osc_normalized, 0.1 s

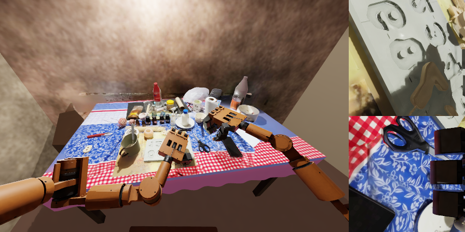R 594 -237 136, -13 -3 -99, -97 20 12, 43, tips -133 -54 130, -144 -102 127, -120 -130 127, -97 -155 115. L 535 -30 37, 7 13 -99, 88 46 12, 90, tips -132 49 137, -182 150 124, -158 180 122, -131 204 110. Base. Camera 82 -1 637, 82 0 -57, 0 -100 1

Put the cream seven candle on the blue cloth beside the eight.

[0.000, 0.000, 0.000, 0.000, 0.000, 0.000, 0.28, 0.000, 0.000, 0.000, 0.000, 0.000, 0.000, 0.000, 0.000, 0.000, 0.000, 0.000, 0.000, 0.003, 0.000, 0.046, 0.000, -0.007, 0.000, -0.49, 0.000, 0.000, 0.000, 0.000, 0.000, 0.000, 0.000, 0.000, 0.000, 0.000, 0.000, 0.000, 0.000, 0.000, 0.000]
